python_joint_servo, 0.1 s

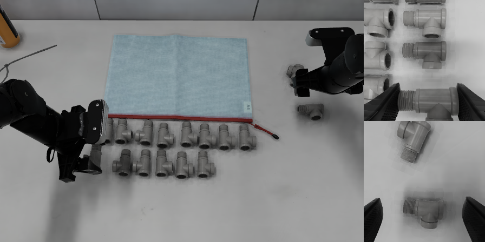R joints 5 115 -79 -4 42 1, 447 -283 75, 31 2 -95, 8 -100 1, 77. L joints -10 103 -54 -33 46 102, 291 169 56, -2 -39 -92, -100 -2 3, 53. Camera 38 -5 703, 46 1 -89, 2 -100 0
right.servo_j([0.088, 2.011, -1.374, -0.068, 0.729, 0.010])
right.gripper.move(0.077)
left.servo_j([-0.169, 1.789, -0.934, -0.570, 0.794, 1.789])
left.gripper.move(0.053)

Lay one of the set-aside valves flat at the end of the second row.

right.servo_j([0.083, 2.181, -1.705, -0.046, 1.174, -0.063])
right.gripper.move(0.078)
left.servo_j([-0.178, 1.774, -0.939, -0.574, 0.793, 1.790])
left.gripper.move(0.012)
